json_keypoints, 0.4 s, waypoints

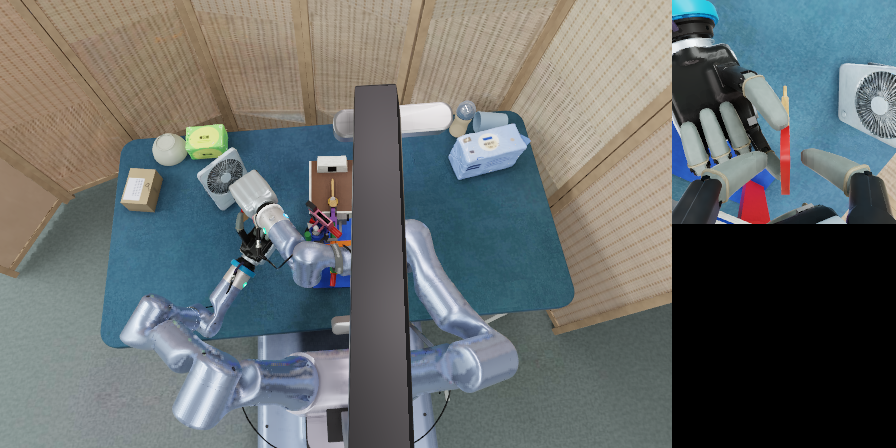R 413 211 289, 12 14 -98, 80 57 18, 24, tips 3 75 131, 5 123 138, -7 87 84, -25 86 81, -44 91 80. L 414 207 266, 57 15 81, 62 -72 -31, 51, tips -1 58 137, 0 130 146, 11 83 87, 29 84 82, 48 90 80. Camera -38 22 1253, 37 -2 -93, -8 -100 -1
{"right": {"points": [398.1, 193.8, 407.0, 394.8, 198.5, 285.2, 430.2, 223.4, 293.1], "thumb": [2.7, 75.1, 130.7], "index": [5.2, 123.2, 137.7], "middle": [-6.9, 86.8, 83.7], "ring": [-25.1, 86.2, 80.8], "little": [-44.3, 91.0, 80.2]}, "left": {"points": [344.8, 189.7, 169.6, 435.6, 181.8, 255.3, 391.8, 233.0, 277.2], "thumb": [-0.9, 58.4, 137.4], "index": [0.5, 130.4, 145.5], "middle": [11.1, 82.8, 87.1], "ring": [29.0, 83.6, 82.3], "little": [47.7, 89.6, 80.0]}}

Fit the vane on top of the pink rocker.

{"right": {"points": [401.2, 195.0, 397.1, 395.8, 197.9, 274.6, 436.5, 226.4, 283.9], "index": [5.2, 122.9, 137.6], "ring": [-25.1, 86.2, 80.7]}, "left": {"points": [344.9, 189.3, 169.4, 420.0, 199.9, 262.9, 407.6, 214.4, 269.1], "thumb": [-1.0, 58.3, 137.4], "index": [0.5, 130.2, 145.5], "middle": [11.1, 82.8, 87.0]}}
